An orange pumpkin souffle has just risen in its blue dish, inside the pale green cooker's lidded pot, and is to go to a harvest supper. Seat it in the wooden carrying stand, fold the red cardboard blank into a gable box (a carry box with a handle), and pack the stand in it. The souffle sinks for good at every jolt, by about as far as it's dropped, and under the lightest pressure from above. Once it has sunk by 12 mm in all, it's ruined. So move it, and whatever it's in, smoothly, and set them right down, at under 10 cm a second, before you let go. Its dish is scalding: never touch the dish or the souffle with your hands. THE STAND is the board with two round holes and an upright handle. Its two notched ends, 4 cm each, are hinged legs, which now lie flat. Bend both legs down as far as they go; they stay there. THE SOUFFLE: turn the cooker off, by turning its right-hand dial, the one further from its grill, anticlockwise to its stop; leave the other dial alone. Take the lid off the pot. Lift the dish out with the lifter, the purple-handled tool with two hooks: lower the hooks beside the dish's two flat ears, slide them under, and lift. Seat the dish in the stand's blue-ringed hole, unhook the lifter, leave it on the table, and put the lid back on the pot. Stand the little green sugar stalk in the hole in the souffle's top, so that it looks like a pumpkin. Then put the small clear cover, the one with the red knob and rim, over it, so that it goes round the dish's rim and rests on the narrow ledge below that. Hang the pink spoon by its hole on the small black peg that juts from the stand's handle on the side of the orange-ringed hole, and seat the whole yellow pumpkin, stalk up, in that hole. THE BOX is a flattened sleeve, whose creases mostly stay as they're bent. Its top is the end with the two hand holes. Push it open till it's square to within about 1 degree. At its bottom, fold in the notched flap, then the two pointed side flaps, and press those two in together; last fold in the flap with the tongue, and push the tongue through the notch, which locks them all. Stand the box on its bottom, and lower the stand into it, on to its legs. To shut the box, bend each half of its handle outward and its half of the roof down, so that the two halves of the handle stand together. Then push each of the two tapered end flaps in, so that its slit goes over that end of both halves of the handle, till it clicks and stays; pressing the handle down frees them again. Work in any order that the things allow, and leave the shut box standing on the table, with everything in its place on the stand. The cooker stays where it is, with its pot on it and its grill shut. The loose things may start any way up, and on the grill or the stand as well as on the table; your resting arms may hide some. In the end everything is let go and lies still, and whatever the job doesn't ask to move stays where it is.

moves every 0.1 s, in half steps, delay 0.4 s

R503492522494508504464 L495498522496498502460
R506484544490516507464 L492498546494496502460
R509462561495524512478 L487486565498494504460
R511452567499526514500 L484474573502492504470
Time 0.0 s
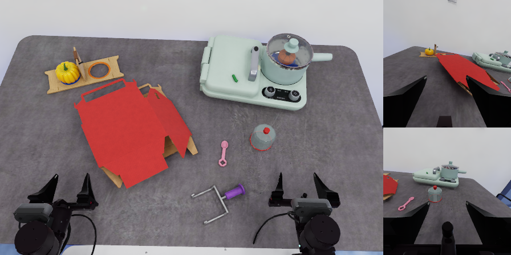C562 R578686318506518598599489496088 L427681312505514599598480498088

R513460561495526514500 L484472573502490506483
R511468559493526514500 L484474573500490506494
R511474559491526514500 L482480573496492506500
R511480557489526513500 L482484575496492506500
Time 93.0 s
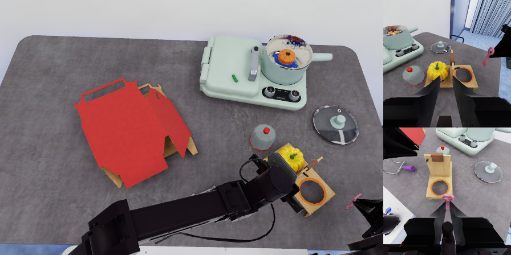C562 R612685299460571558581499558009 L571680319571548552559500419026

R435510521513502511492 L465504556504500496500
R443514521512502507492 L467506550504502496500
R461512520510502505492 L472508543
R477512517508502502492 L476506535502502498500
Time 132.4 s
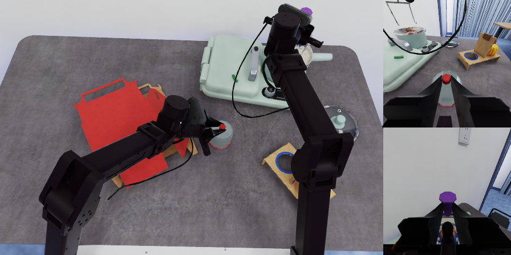C562 R586643423557511582582500443019 L530687353588540525527501404019

R501532510
R500534506
R502534504
R502528502
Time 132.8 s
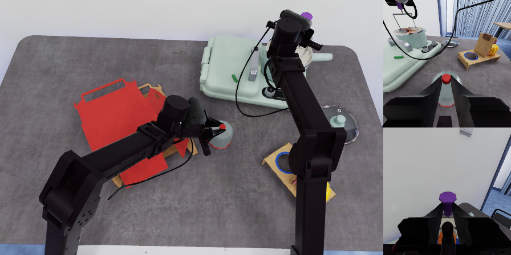C562 R590652429557510581582499443020 L530687353588540525527501404019

R502526502
R500528502
R500522500
R500520500
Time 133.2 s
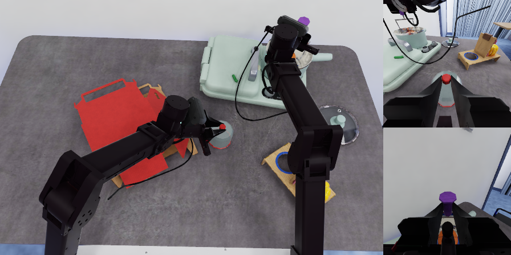C562 R591657430557509581582499442020 L530687353588540525527501404019

R500518500
R500520500
R500522502
R500522502496500502490
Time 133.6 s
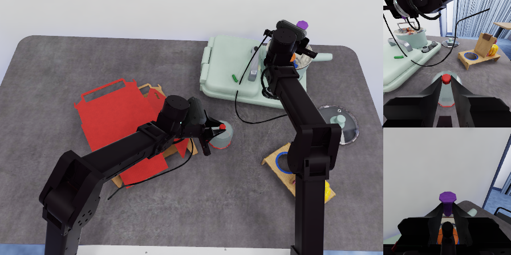C562 R591661430557509581582499442020 L530687353588540525527501404019

R500520500
R500514500
R500510500
R500510500
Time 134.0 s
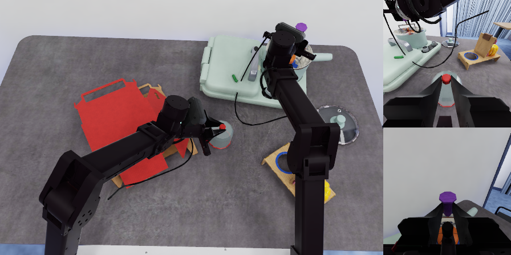C562 R591663430557509581582500442020 L530687353588540525527501404019

R500510500
R500508498
R500508498
R500506500
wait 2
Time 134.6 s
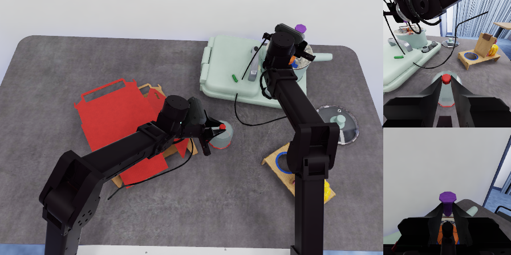C562 R591665430557509581582499442020 L530687353588540525527501404019

R494502494498500504490
R491502487494500506490
R487500483490500507490
R487490481492500508490
R489486481494500506490
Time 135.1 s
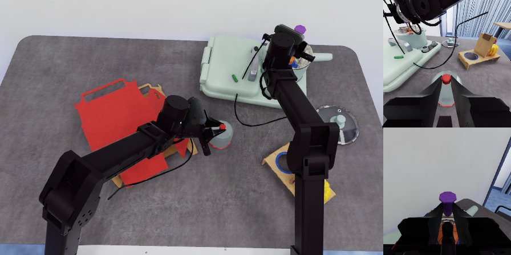C562 R591666430557510581582499443020 L530687353588540525527501404019

R489490483494500506490
R493488488496502504490
R496484494
R500478496
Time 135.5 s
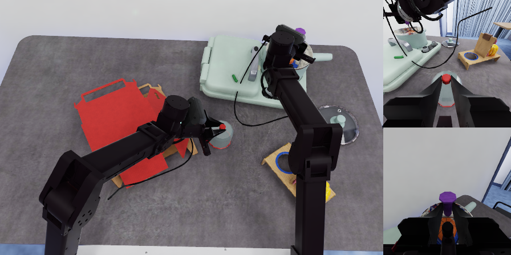C562 R590666428557517580582499442020 L530687353588540525527501404019

R502476496
R500480496
R500478496
R502476496
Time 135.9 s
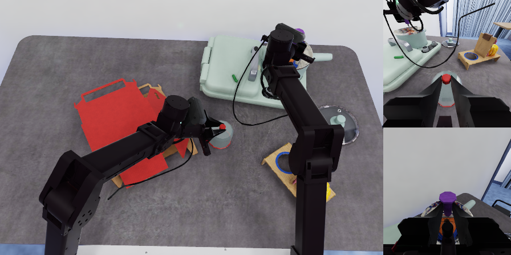C562 R589666427556521580582499443020 L530687353588540525527501404019

R502474496
R500468494
R500460492
R501448490
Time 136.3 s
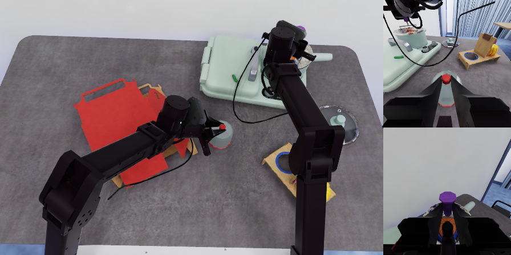C562 R589663427556521580582499443020 L530687353588540525527501404019

R501438488
R499430482
R499426476
R499426472
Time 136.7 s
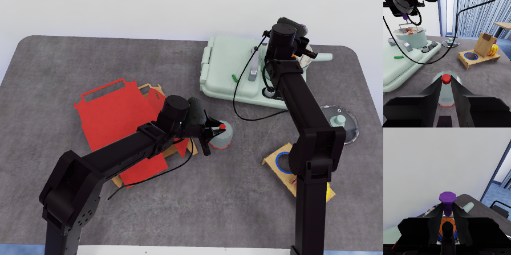C562 R589661427556522580582497443020 L530687353588540525527501404019

R500428470506500500490
R498428464504498500490
R496430460504494500490
R495448448504484500490
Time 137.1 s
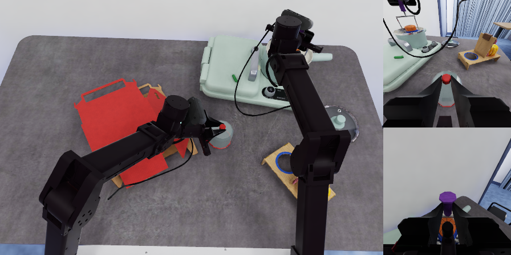C562 R589653424556522580582497443020 L530687353588540525527501404019

R491460437504476500490
R489462433506472500490
R494462432508472498490
R496466432508470498490
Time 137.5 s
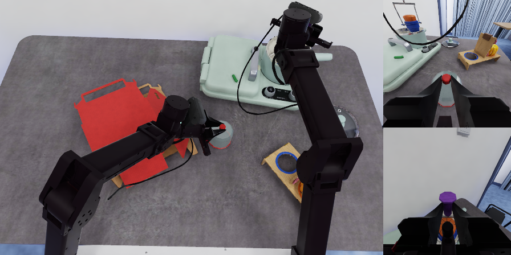C562 R588643418553523581584498446020 L530687353588540525527501404019

R489468433508470498490
R487470433508470498490
R485472433508468498490
R486476431508468498490
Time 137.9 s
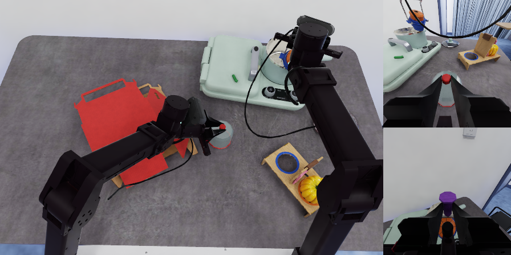C562 R586641405537524590592499462020 L530687353588540525527501404019

R486480431508468498490
R484480431508468498490
R482480431508468498490
R482482429510468499490
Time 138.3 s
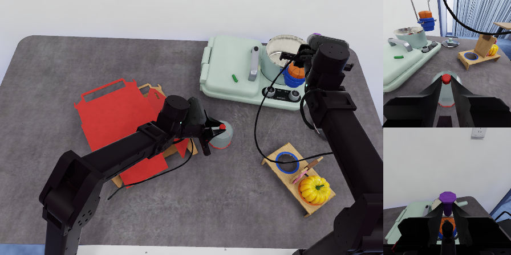C562 R585640392519525595598499481020 L530687353588540525527501404019

R482484427510468499490
R482484429508468498490
R482482429508468498490
R480486427506468498490
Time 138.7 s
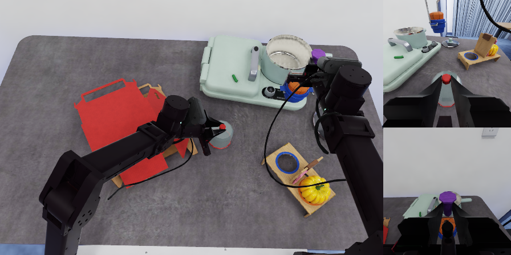C562 R583641378500525597600500500020 L530687353588540525527501404019

R480492425506468498490
R478494425506466498490
R478494425506466496490
R478496423506466496490
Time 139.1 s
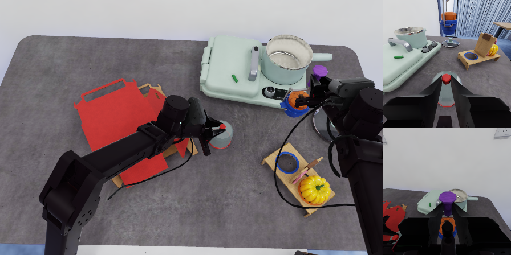C562 R581641365481523596598501519020 L530687353588540525527501404019

R480500423504466498490
R484518427504468498490
R487536433504472498490
R490524457504482498490
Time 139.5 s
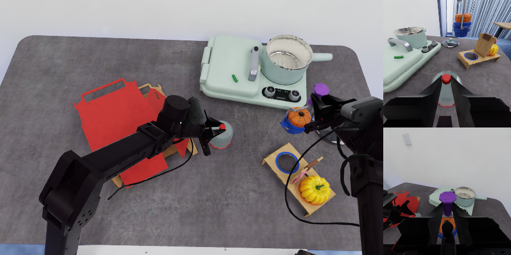C562 R579642352463522590593502537020 L530687353588540525527501404019

R495526472506488496490
R499534476508490496490
R499530480506492498490
R497520486506494496490
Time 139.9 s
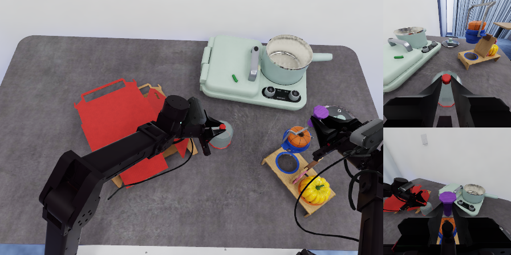C562 R578647340449522583586503551019 L530687353588540525527501404019

R497518488506494496490
R497522488506494496490
R495508490506494498490
R494504492506494498490
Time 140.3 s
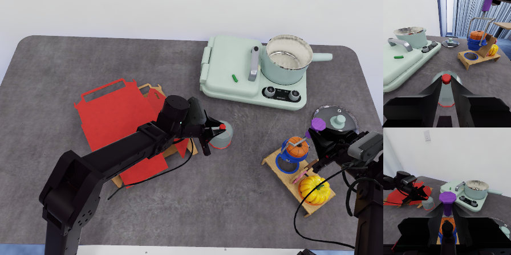C562 R579655337447522582584503554019 L530687353588540525527501404019

R494504494506496498490
R492508494506496498490
R494506494506496498490
R494504494504496498490
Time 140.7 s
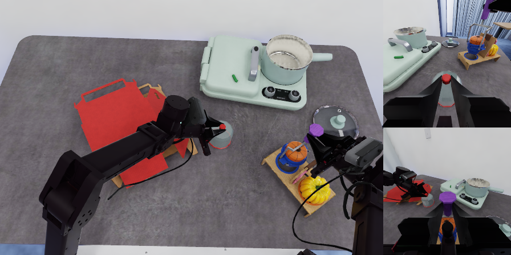C562 R580659336446522581584502555019 L530687353588540525527501404019

R494506494
R492504494504496498490
R492498494506496498490
R494492494506496498490
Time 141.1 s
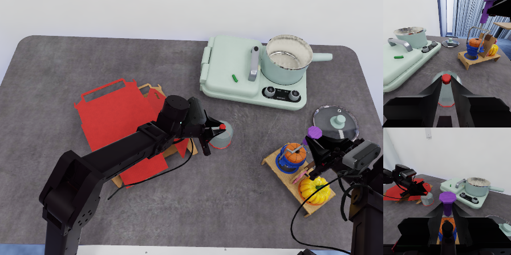C562 R580662335446521581583501555019 L530687353588540525527501404019

R494490496506496498490
R492490496504496498490
R492490494504496498490
R492492494504496498490
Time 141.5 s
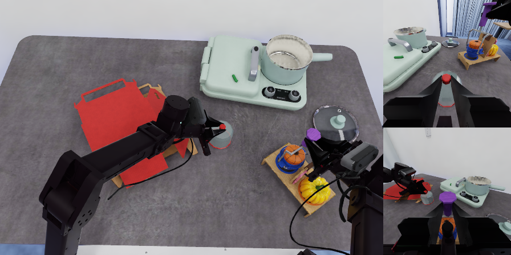C562 R580664335446522581583502555020 L530687353588540525527501404019

R492490496504496498490
R492490496504496498490
R492490496504496498490
R492490496506496498490
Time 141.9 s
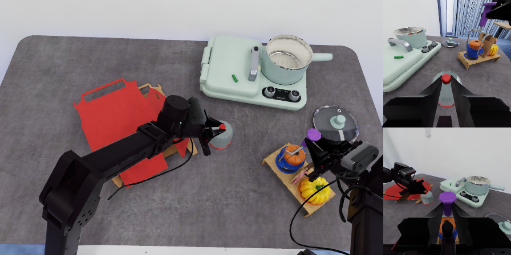C562 R580664335446522581584502555020 L530687353588540525527501404019

R492490496506496498490
R492488496506496498490
R492490496
R492492494
R492492494
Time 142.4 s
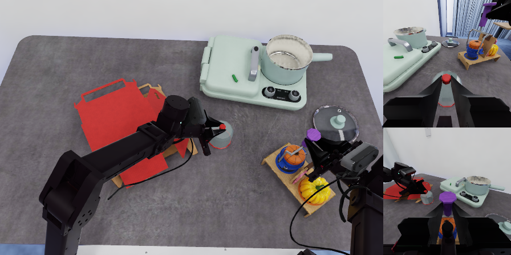C562 R580664335446522581583501555020 L530687353588540525527501404019

R492492494
R492490496
R492490496
R492494496
R494494496
R494494496
R494494496
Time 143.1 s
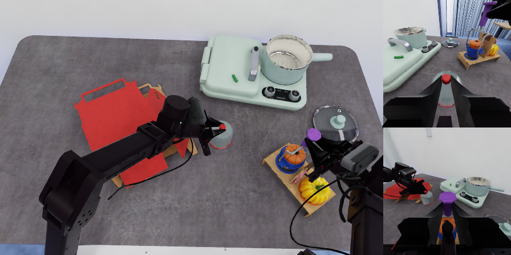C562 R580664335446521581583500555020 L530687353588540525527501404019

R494494498
R494494498
R494494496
R496500498
R496506498
R496508498
R498508498
R498508498
R496508498
R494506498
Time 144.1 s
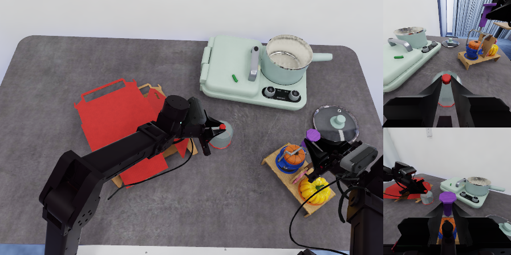C562 R580665335446521581583500556020 L530687353588540525527501404019

R494506498
R496506498
R496504498
R494504498
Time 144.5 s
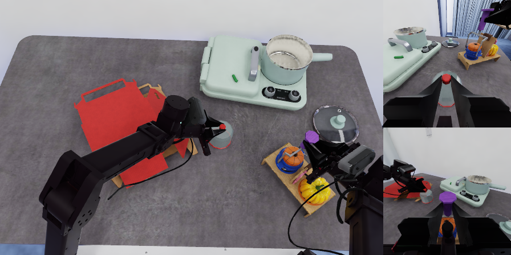C562 R580667335446521581583501556020 L530687353588540525527501404019

R494504498
R494504498
R496504498
R496504498
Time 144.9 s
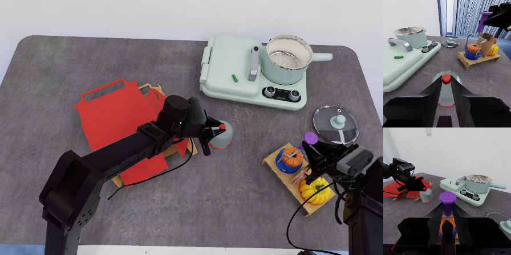C562 R580669335446521581583500556020 L530687353588540525527501404019

R494504498
R494504498
R496508498
R496510498
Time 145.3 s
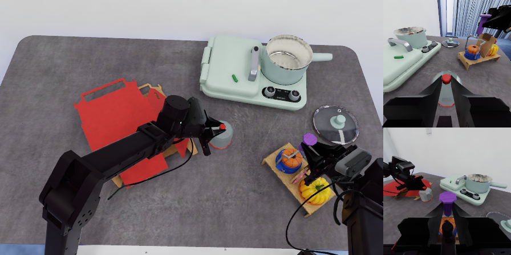C562 R580671335446521581583500556020 L530687353588540525527501404019

R496508498
R496508498
R496508498
R496506498
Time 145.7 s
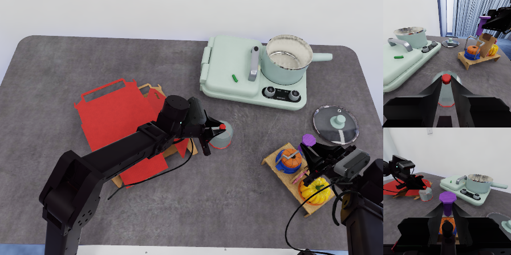C562 R580672335445520581583499556020 L530687353588540525527501404019

R496504498
R496502498
R496502498
R496502498
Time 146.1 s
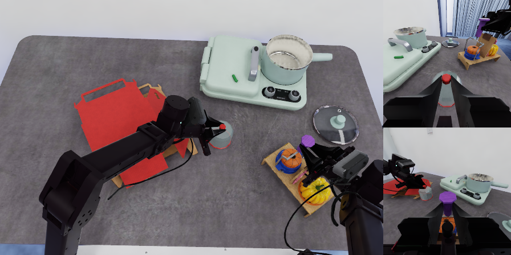C562 R580673335445520581583499556020 L530687353588540525527501404019

R496502498
R496502498
R498502498
R498502498
R496502498
R496502496
R496502498
R496502498
R498500498
R498500498
R496502498
R496502498
R496500498
R498500498
R498502498
R496502498
R496500498
R496502498
R498500498
R498500498
R492502504
R485500511
R485500517
R487502517
R487502517
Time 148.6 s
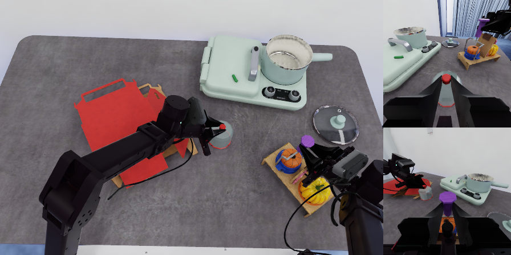C562 R580673335445520581583499556020 L530687353588540525527501404019

R487500519
R489492517
R491482516
R493462512
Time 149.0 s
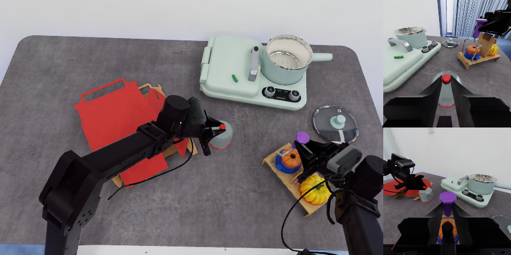C562 R576673338444520580582499558020 L530687353588540525527501404019

R496448508
R501426510496504500490
R505412514494506500490
R531440524488516497490
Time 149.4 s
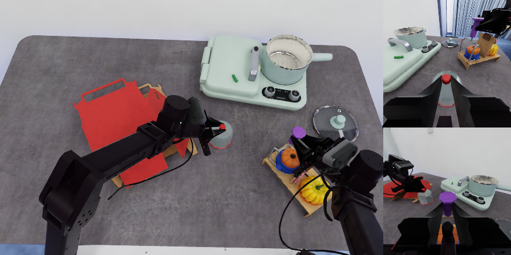C562 R574671341444520580582499557020 L530687353588540525527501404019

R555476529484524493490
R559500529482526493490
R563506525480526491490
R569510524480526491490
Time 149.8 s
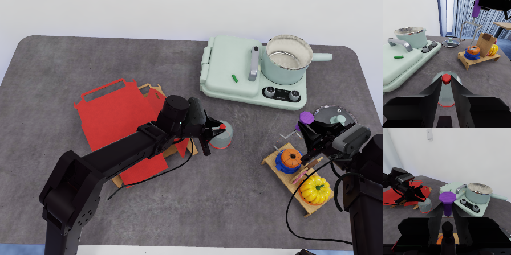C562 R575656344446520582583498556020 L530687353588540525527501404019

R559514515482522491490
R556526509480520491490
R562532507476522491490
R554532505478520493490
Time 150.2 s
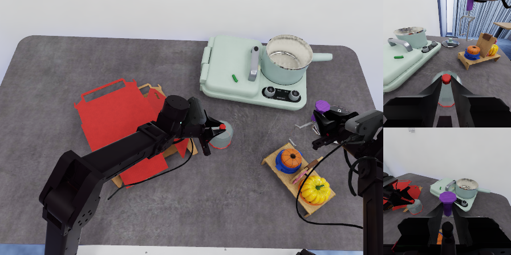C562 R586654350460531586591500542020 L530687353588540525527501404019

R554534501476518493490
R560538497474518493490
R552534495478516493490
R551536489476516493490
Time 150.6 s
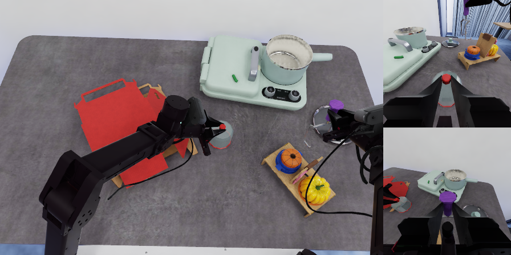C562 R598659353473544586596501529020 L530687353588540525527501404019

R557536487472516493490
R551532487474514493490
R549536481472512493490
R553540475470514492490
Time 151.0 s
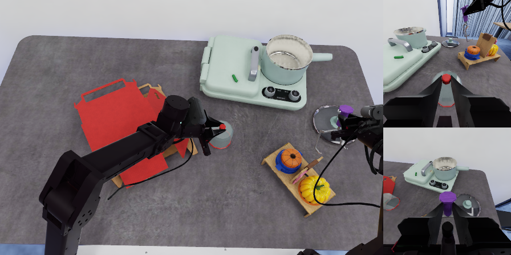C562 R608665352484557580598501519020 L530687353588540525527501404019

R545534476474512495490
R544534470472510495490
R550536467468510494490
R542532468474510495490
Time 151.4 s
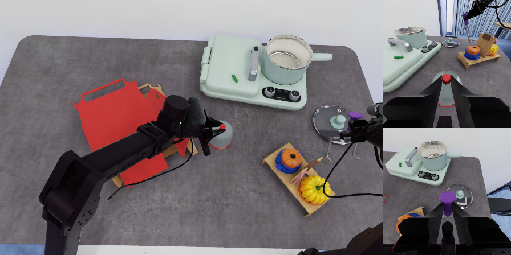C562 R618672350493570571600500510020 L530687353588540525527501404019

R538534462472508497490
R542534456468508496490
R536530462470506496490
R528534455470506500490
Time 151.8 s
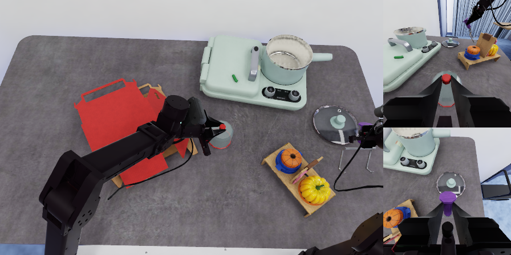C562 R628678346501582558600498502020 L530687353588540525527501404019

R529538449466504502490
R524534453470504500490
R519538451470502502490
R517542447468502506490
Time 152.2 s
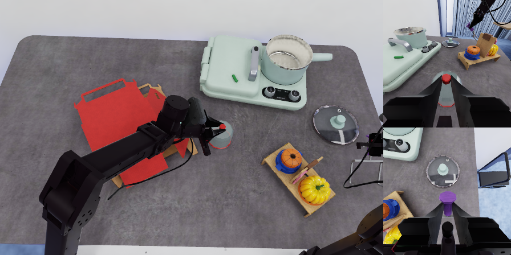C562 R635684339505590543600496498020 L530687353588540525527501404019

R515540449470502506490
R511542448466500506490
R511544450464500506490
R504534460472500505490
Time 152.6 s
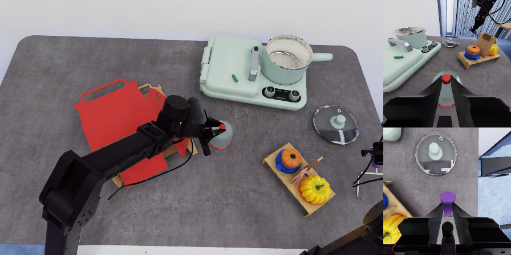C562 R640691331504597526600497495020 L530687353588540525527501404019

R499534472470500504490
R497536482468498504490
R495536482470500504490
R491528484476500503490
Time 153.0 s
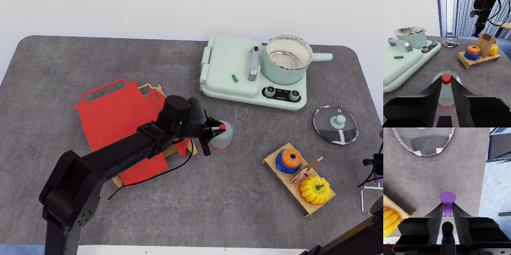C562 R643699323501600506600500494020 L530687353588540525527501404019

R495522490482500501490
R495520490484502501490
R495518490486502501490
R495514490488500503490
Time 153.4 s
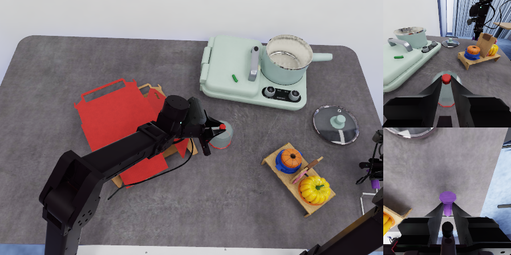C562 R644706321499600491600500495020 L530687353588540525527501404019

R495514490490500501490
R493512490492500502490
R492514492494500502490
R493512490494500502490
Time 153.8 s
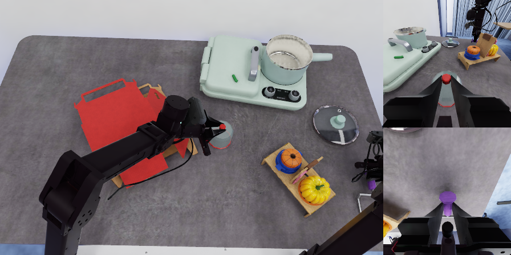C562 R644710321499599484600500495020 L530687353588540525527501404019

R493508490494500502490
R494508494
R494506494
R494506494
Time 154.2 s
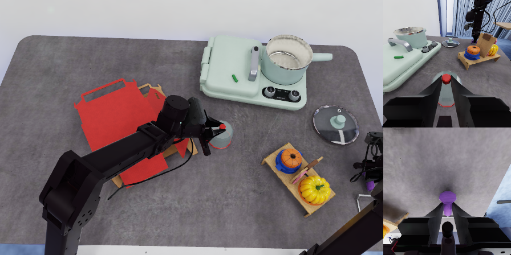C562 R644712321499598482600500495020 L530687353588540525527501404019

R494506494
R494506494
R494506494
R494504494
R494504496
R496502498
R496502498
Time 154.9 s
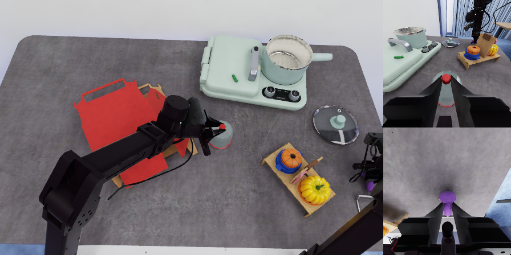C562 R644712321499598481600500495020 L530687353588540525527501404019

R496502498
R496502498500500502536
R496500498500500502536
R496500498500500502527
R498498498500500502508
R498496498
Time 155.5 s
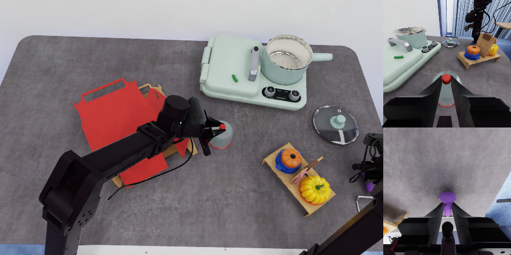C562 R644713320499598480600500495023 L530687353588540525527501404019

R498496498
R498496498
R498496498
R498496498
